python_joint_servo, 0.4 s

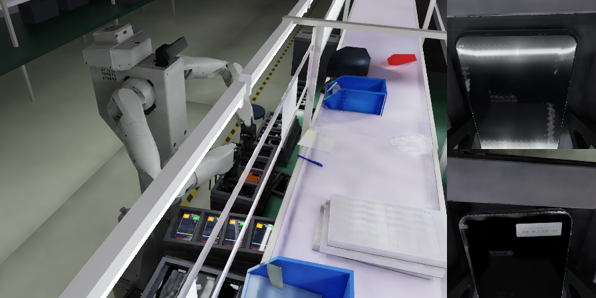R joints -59 -39 91 110 34 20 79, 423 -25 349, 0 0 -100, -10 100 0, 78. L joints 58 59 -89 -115 -39 -29 69, 433 206 349, 3 0 -100, -2 100 0, 84. Camera 921 -1433 1603, -30 77 -56, 93 36 0
right.servo_j([-1.038, -0.672, 1.592, 1.915, 0.593, 0.346, 1.375])
right.gripper.move(0.078)
left.servo_j([1.006, 1.034, -1.548, -1.999, -0.682, -0.500, 1.213])
left.gripper.move(0.084)

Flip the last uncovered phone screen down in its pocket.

right.servo_j([-1.063, -0.684, 1.575, 1.960, 0.549, 0.332, 1.411])
right.gripper.move(0.064)
left.servo_j([1.043, 1.070, -1.521, -2.051, -0.607, -0.511, 1.241])
